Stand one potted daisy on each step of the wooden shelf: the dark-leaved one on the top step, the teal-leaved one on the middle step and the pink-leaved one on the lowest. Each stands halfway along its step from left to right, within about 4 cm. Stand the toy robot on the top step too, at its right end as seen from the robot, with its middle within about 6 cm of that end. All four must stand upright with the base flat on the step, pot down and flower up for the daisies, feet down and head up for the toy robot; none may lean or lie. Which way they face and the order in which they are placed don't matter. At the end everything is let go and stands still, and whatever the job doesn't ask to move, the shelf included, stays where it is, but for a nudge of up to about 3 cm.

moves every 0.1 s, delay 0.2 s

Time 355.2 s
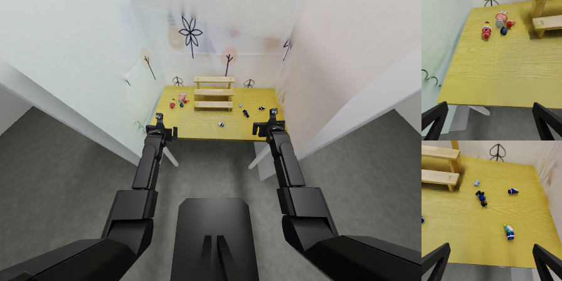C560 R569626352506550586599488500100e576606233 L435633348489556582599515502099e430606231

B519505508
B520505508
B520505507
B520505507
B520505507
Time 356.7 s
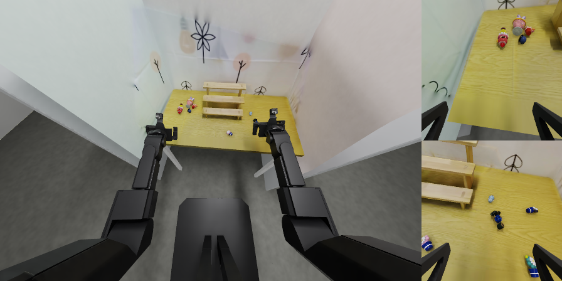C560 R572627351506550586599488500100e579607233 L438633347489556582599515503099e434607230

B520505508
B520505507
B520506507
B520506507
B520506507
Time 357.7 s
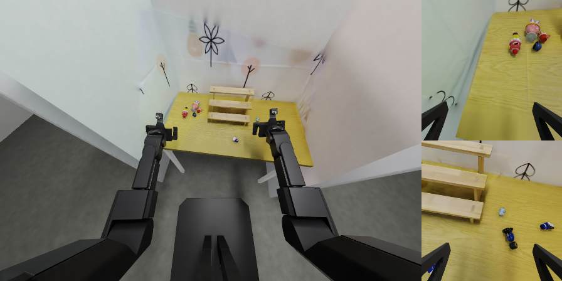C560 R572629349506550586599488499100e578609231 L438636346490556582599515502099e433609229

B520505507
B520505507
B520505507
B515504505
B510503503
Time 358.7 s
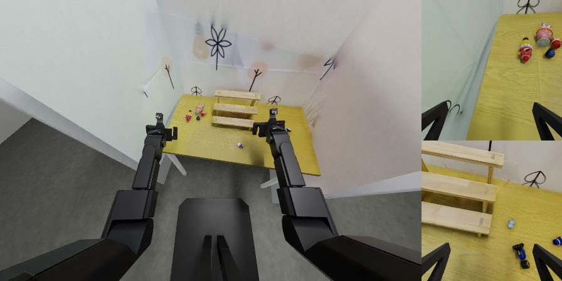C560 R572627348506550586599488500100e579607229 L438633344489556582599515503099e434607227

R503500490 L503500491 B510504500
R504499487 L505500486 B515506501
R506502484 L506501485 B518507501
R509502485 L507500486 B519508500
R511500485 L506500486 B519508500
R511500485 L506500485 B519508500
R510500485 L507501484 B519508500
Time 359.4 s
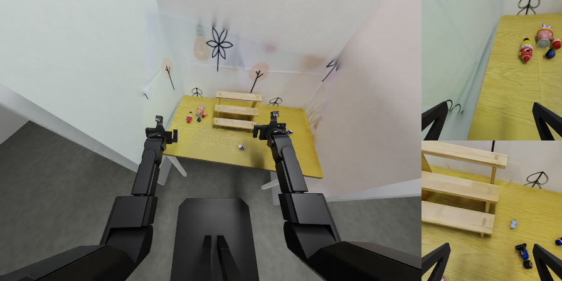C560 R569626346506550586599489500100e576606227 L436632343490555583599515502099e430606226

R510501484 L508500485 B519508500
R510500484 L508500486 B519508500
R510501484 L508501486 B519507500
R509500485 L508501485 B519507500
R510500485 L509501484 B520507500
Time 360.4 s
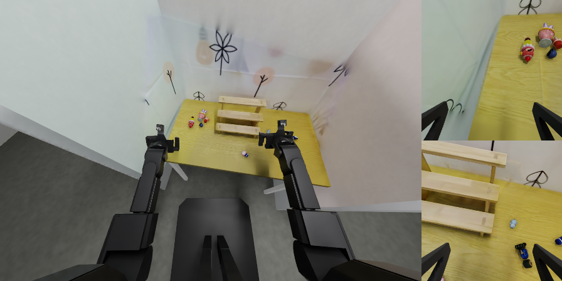C560 R573627332505550586599489501100e580606213 L439633328489555583599515503099e433607211

R509500484 L509501485 B519508500
R510500485 L508500485 B519508500
R510499485 L509500485 B519508500
R510499485 L509500485 B519508500
R509500485 L509500485 B519508500
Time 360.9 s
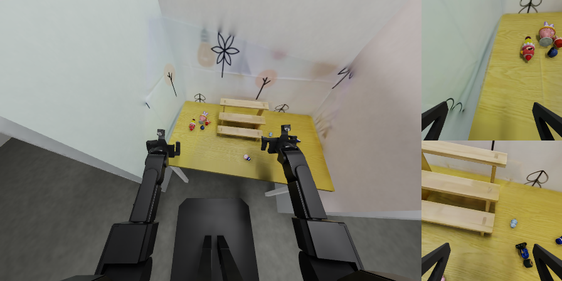C560 R579625329505550586599489500100e585603210 L445631325489556582599515503099e438605208

R508500485 L509500485 B519507500
R509499485 L509499486 B519507500
R509499485 L509500485 B520507500
R510499485 L508500485 B520508500
R509499485 L508500485 B520508500
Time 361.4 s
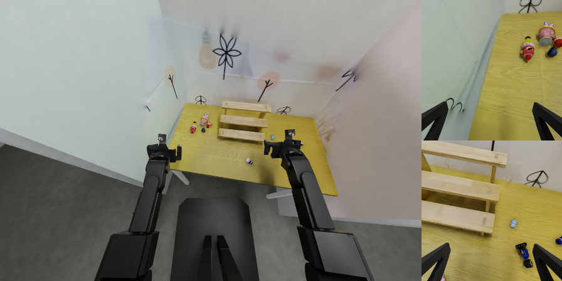C559 R578629326506550586599489499100e582605207 L445635324489556582599515502099e436608207

R508499485 L508499485 B520508500
R508500484 L509499486 B519508500
R509499485 L509500485 B519508500
R509499485 L509500485 B519508500
R509499485 L508500485 B519508500
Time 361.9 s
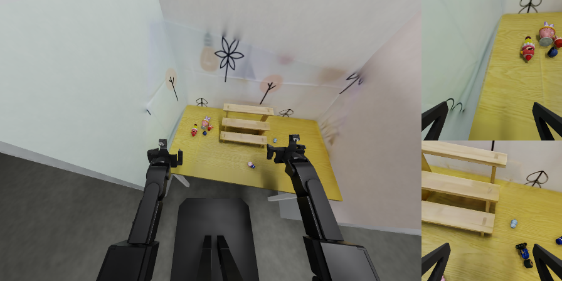C560 R582626319506550586599489500100e585601200 L448633316489555583599515503099e439604200

R508499485 L508500486 B519508500
R509499485 L508499486 B519508500
R509498485 L508500485 B519508500
R508499485 L508499485 B520508500
R508499485 L508500485 B520508500
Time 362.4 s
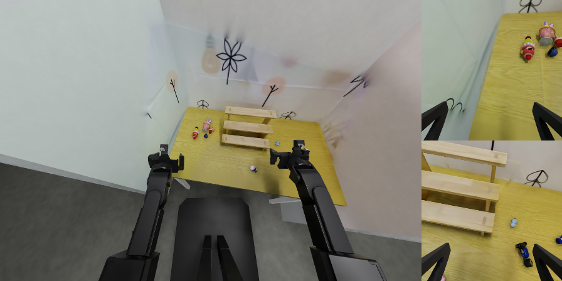C560 R586632312505550586599489500100e589604193 L452638308489555582599515503099e443608192

R508499485 L508499485 B520507500
R509498485 L508499485 B519507500
R508499485 L508499485 B519507500
R508499485 L508499485 B519508500
R508499486 L508500485 B519508500
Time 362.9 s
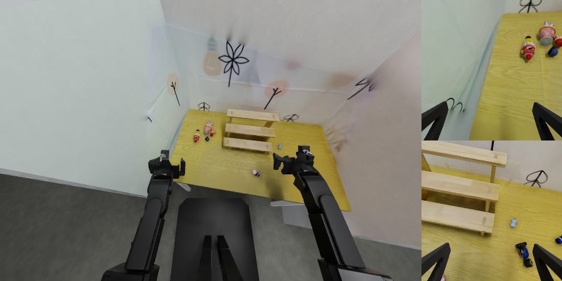C560 R586627308506550586599489499100e587596189 L452633305489555583599515502099e442601189

R507499490 L506499490 B515506500
R505498495 L505499495 B510505500
R503497497 L504498498 B506503500
R503498497 L504499498
R504499497 L503499498
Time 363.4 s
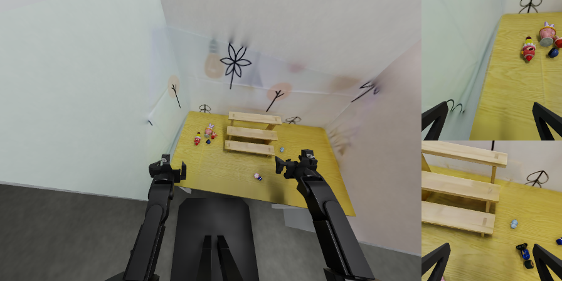C560 R590629305505550586599489500100e591596186 L456635301489555582599515503099e446601185

R504500497 L503499498
R503499498 L502499498
L502500498
hold
hold
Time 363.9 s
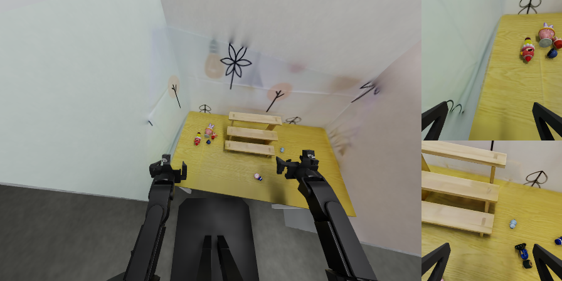C560 R591628304506551586599488500100e592595186 L457635300489555583599515503099e447601185

hold
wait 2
R504503499500507505460
R508506499500513510460
R509508500500516513464
R505510502501516514484
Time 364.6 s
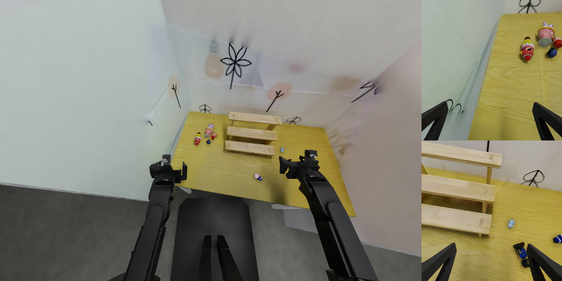C560 R593628304509550586600491495075e591596186 L457635300489556582599515503099e447601185

R508510504501516514500
R509510506501516514500
R509510506501516513500
R507511505500517514500
R507511506500517514500
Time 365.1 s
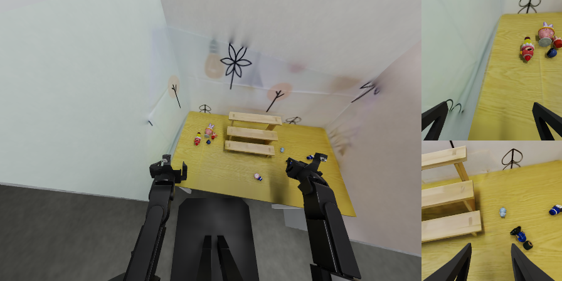C560 R599632302520554582595511470047e580599186 L457635300489556582599515503099e447601185

R507511508501516514500
R508512507501516514500
R508512506500516514500
R506513506500516514500e487509521
R506512508500516513500e490508522
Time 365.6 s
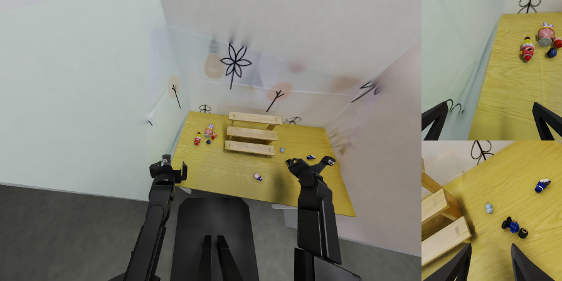C560 R606637301530560574578530444047e570604192 L457635300489556582599515503099e447601185

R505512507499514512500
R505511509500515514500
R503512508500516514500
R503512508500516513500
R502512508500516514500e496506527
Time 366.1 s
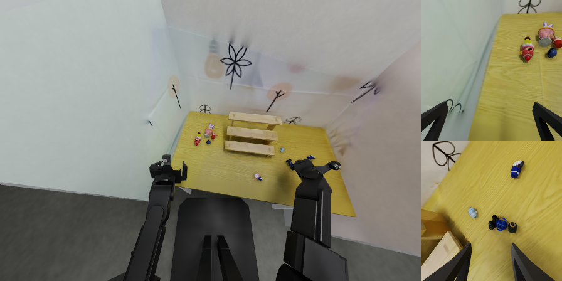C560 R614643300537571561547542423047e565608201 L457635300489556582599515503099e447601184

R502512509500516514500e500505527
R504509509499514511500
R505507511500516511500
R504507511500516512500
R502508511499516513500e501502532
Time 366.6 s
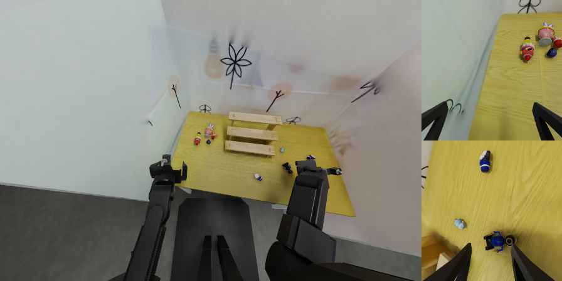C560 R618649298537580547512546412047e563610212 L457635300489556582599515503099e447601184

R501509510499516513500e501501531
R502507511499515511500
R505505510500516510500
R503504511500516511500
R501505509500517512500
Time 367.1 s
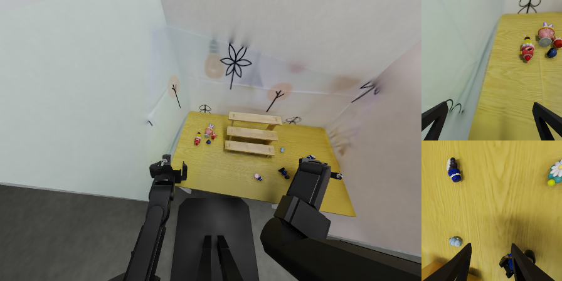C560 R620654298532589533476541412047e562611225 L457635300489556582599515503099e447601184

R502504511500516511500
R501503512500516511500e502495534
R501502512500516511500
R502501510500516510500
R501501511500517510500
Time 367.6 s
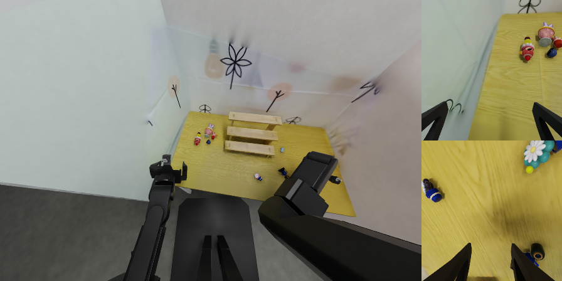C560 R622656298524595521443531424047e561610239 L457635300489556582599515503099e447601184

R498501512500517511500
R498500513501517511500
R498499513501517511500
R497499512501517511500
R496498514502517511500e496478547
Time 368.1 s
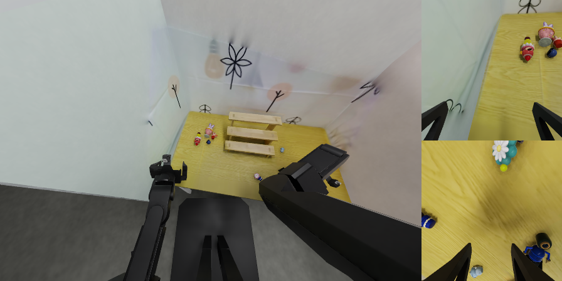C560 R624658297514598512418518445047e561606255 L457635300489556582599515503099e447601184

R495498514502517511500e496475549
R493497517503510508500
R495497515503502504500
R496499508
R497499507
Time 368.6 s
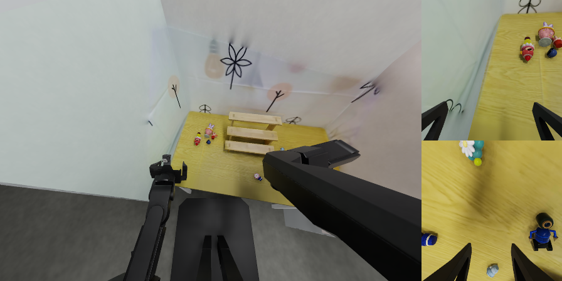C560 R624657299503599510405506468047e560599272 L457635300489556582599515503099e447601184

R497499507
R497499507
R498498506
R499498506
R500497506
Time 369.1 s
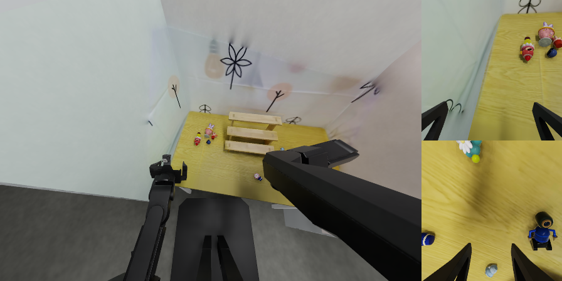C560 R623658299502600509406505468047e560599272 L457635300489556582599515503099e447601184

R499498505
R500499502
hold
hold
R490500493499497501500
